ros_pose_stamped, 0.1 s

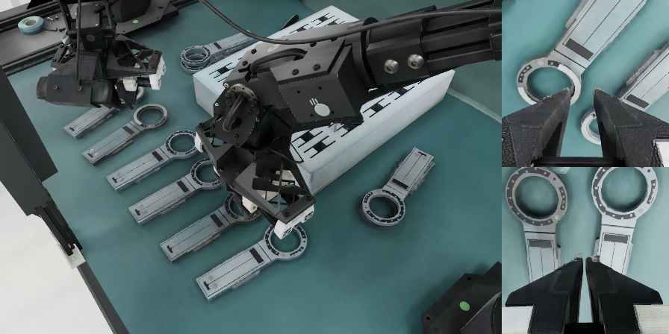R -129 -154 82, 1 8 -100, 1 -100 -8, 0. L -148 145 55, 6 8 -99, -72 70 1, 16. Camera -301 -386 510, 39 51 -77, 79 -62 -1
right_pose: {position: {x: -0.1288, y: -0.1537, z: 0.0819}, orientation: {x: -0.999, y: -0.005, z: -0.004, w: 0.038}}
right_gripper: {position: 0.0000}
left_pose: {position: {x: -0.1484, y: 0.1449, z: 0.0548}, orientation: {x: -0.388, y: 0.920, z: 0.026, w: 0.046}}
left_gripper: {position: 0.0159}

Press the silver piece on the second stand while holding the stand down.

right_pose: {position: {x: -0.1272, y: -0.1175, z: 0.0845}, orientation: {x: -0.999, y: 0.002, z: -0.004, w: 0.042}}
left_pose: {position: {x: -0.1757, y: 0.1306, z: 0.0568}, orientation: {x: -0.201, y: 0.978, z: -0.050, w: 0.011}}
left_gripper: {position: 0.0162}
